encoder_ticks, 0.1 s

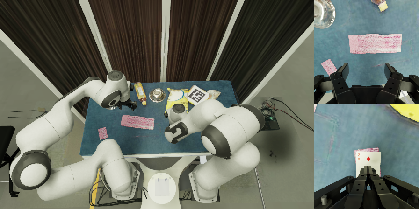R joints 36 1 -4 -165 0 166 -36, 292 -62 47, 0 0 -100, 41 -91 0, 1. L joints -61 -56 56 -154 46 107 -76, 351 246 242, 0 0 -100, -12 -99 0, 68. Camera -133 39 1189, 48 2 -88, 3 -100 0
2463,2058,2006,168,2050,3937,1633,1,1357,1410,2686,297,2572,3269,1186,68

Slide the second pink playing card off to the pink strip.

2463,2073,2007,172,2054,3948,1631,0,1356,1412,2687,297,2571,3271,1181,68
